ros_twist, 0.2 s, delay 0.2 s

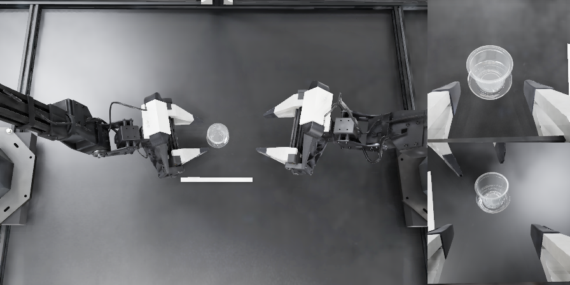R 77 -96 89, 18 84 -51, 98 -21 1, 65. L 85 36 42, 18 -87 -45, -98 -20 -1, 54. Camera -151 7 812, 28 0 -96, 0 -100 0

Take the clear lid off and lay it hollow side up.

right_twist: {linear: {x: 0.000, y: 0.000, z: 0.000}, angular: {x: 0.00, y: 0.00, z: 0.00}}
right_gripper: {position: 0.066}
left_twist: {linear: {x: -0.016, y: 0.059, z: 0.075}, angular: {x: 0.00, y: 0.00, z: 0.00}}
left_gripper: {position: 0.054}
